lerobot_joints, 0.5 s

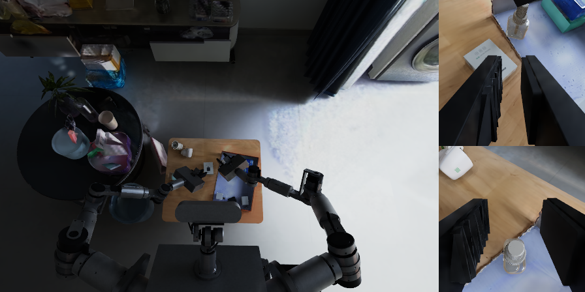R joints -6 67 23 -54 -4 20 60, 518 -49 111, 61 48 -63, 63 -77 2, 40. L joints -1 59 9 -73 11 27 -99, 426 57 126, 45 -54 -71, -65 -75 16, 14. Camera 63 -20 1529, 35 -1 -94, 2 -100 1
{"right_j1.pos": -5.7, "right_j2.pos": 67.4, "right_j3.pos": 22.7, "right_j4.pos": -53.7, "right_j5.pos": -3.9, "right_j6.pos": 20.4, "right_j7.pos": 60.1, "right_grip.pos": 56, "left_j1.pos": -1.0, "left_j2.pos": 58.6, "left_j3.pos": 9.2, "left_j4.pos": -73.0, "left_j5.pos": 10.9, "left_j6.pos": 27.2, "left_j7.pos": -99.4, "left_grip.pos": 20}

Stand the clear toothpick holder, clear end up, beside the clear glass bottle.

{"right_j1.pos": -5.4, "right_j2.pos": 63.0, "right_j3.pos": 20.9, "right_j4.pos": -62.7, "right_j5.pos": -1.3, "right_j6.pos": 25.6, "right_j7.pos": 59.9, "right_grip.pos": 53, "left_j1.pos": -3.7, "left_j2.pos": 64.0, "left_j3.pos": 12.9, "left_j4.pos": -65.2, "left_j5.pos": 4.5, "left_j6.pos": 28.2, "left_j7.pos": -98.8, "left_grip.pos": 20}
